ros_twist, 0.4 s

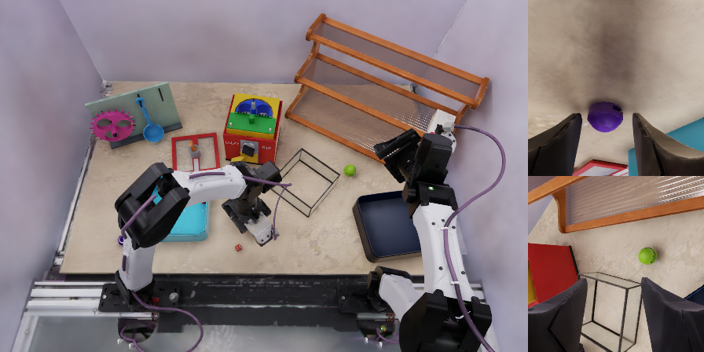R 328 -325 216, 86 -5 -51, -41 -68 -61, 52. L 255 57 18, 3 1 -100, -61 79 -1, 49. Camera -155 3 963, 48 -2 -88, 0 -100 2

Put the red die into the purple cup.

right_twist: {linear: {x: 0.000, y: 0.000, z: 0.000}, angular: {x: 0.00, y: 0.00, z: 0.00}}
right_gripper: {position: 0.053}
left_twist: {linear: {x: -0.082, y: -0.031, z: 0.098}, angular: {x: -0.12, y: 0.21, z: -0.03}}
left_gripper: {position: 0.049}
